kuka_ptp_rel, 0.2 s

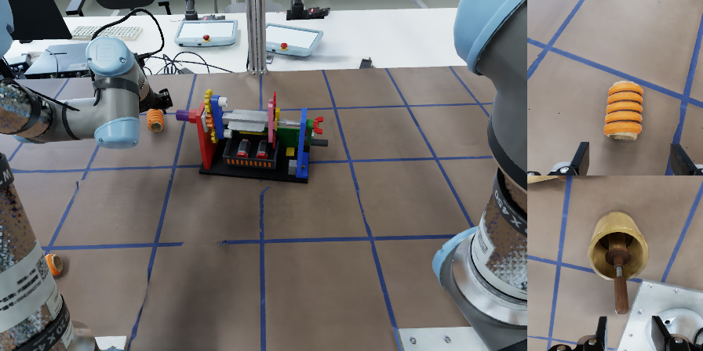R joints 16 -114 121 -81 -89 0, 195 -560 232, -8 29 -95, -97 -26 0, 42. L joints -87 -117 -114 -6 96 -17, 671 303 89, 54 13 -83, 35 -93 8, 71. Camera -16 -11 612, 65 0 -76, -2 -100 -2

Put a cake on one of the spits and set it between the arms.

R: GRIP(42.3)
L: PTP_REL {A1 0.01, A2 -0.08, A3 -0.18, A4 0.48, A5 0.06, A6 0.27}
L: GRIP(71.8)
